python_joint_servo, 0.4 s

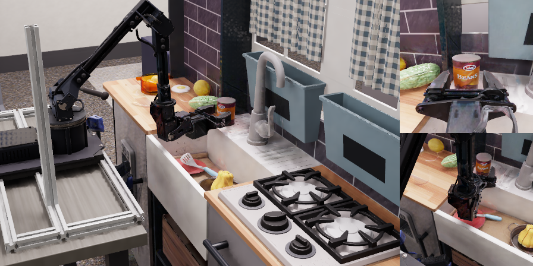R joints -2 47 40 -18 -90 -178, 376 35 171, 96 28 3, 28 -96 -1, 53. Camera -195 -1134 697, 37 83 -41, 91 -41 0
arm.servo_j([-0.038, 0.827, 0.702, -0.322, -1.574, -3.098])
arm.gripper.move(0.053)

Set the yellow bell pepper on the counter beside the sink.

arm.servo_j([-0.104, 0.613, 0.948, -0.308, -1.375, -3.090])
